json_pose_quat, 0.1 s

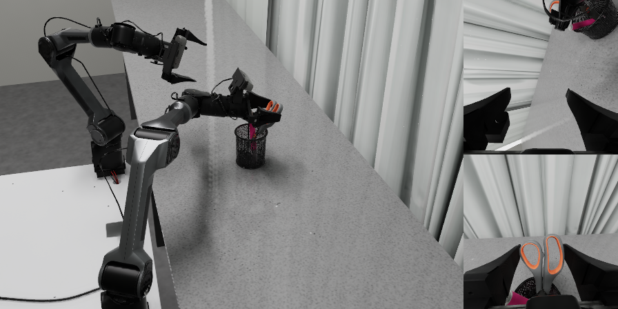R 434 72 166, 97 -6 -22, -5 -100 2, 76. L 269 261 246, 90 12 -43, -40 -18 -90, 99. Camera 26 -1061 808, 21 81 -55, 97 -26 0
{"right": {"position": [0.434, 0.072, 0.166], "rotation": [0.024, 0.779, -0.015, 0.626], "gripper": 0.076}, "left": {"position": [0.269, 0.261, 0.246], "rotation": [0.379, -0.670, 0.515, -0.377], "gripper": 0.099}}

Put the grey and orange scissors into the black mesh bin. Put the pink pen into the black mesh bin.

{"right": {"position": [0.434, 0.069, 0.165], "rotation": [0.033, 0.779, -0.017, 0.626], "gripper": 0.035}, "left": {"rotation": [0.378, -0.670, 0.515, -0.378], "gripper": 0.100}}
